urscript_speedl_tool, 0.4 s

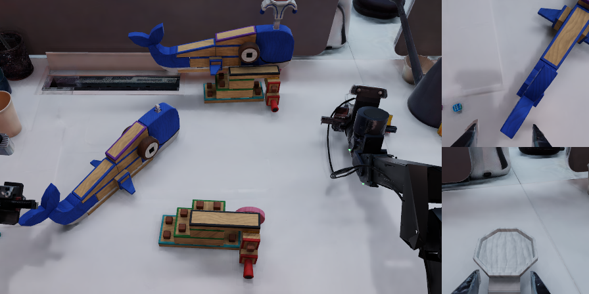R 343 667 686, 18 25 95, 98 0 -19, 37. L -341 540 336, 4 82 57, 100 0 -8, 40. Camera 707, 1 77 64, 100 -1 0

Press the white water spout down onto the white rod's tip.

speedl(in_tool([0.000, 0.002, 0.026, -0.01, 0.01, 0.02]), a=5) # right
rq_move(152) # right
speedl(in_tool([0.000, 0.000, 0.000, 0.00, 0.00, 0.00]), a=5) # left
rq_move(143) # left
